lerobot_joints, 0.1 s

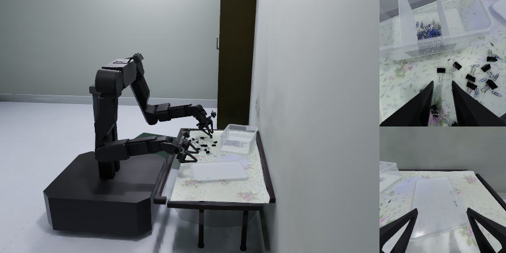R joints 5 5 -1 -106 -4 0 32, 438 -217 105, 93 1 -37, 2 -100 1, 99. L joints 15 -17 -5 88 23 -21 -65, 484 227 64, 54 -25 -80, -42 -91 0, 37. Camera 598 -1754 828, -12 93 -34, 99 12 0
{"right_j1.pos": 5.4, "right_j2.pos": 4.5, "right_j3.pos": -0.7, "right_j4.pos": -105.8, "right_j5.pos": -4.0, "right_j6.pos": -0.2, "right_j7.pos": 32.3, "right_grip.pos": 99, "left_j1.pos": 15.3, "left_j2.pos": -17.3, "left_j3.pos": -5.5, "left_j4.pos": 87.7, "left_j5.pos": 23.2, "left_j6.pos": -20.8, "left_j7.pos": -65.5, "left_grip.pos": 37}

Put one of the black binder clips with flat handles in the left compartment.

{"right_j1.pos": 5.6, "right_j2.pos": 4.6, "right_j3.pos": -0.8, "right_j4.pos": -105.5, "right_j5.pos": -4.0, "right_j6.pos": -0.1, "right_j7.pos": 31.8, "right_grip.pos": 99, "left_j1.pos": 17.8, "left_j2.pos": -18.0, "left_j3.pos": -6.9, "left_j4.pos": 84.1, "left_j5.pos": 23.6, "left_j6.pos": -22.2, "left_j7.pos": -66.9, "left_grip.pos": 32}
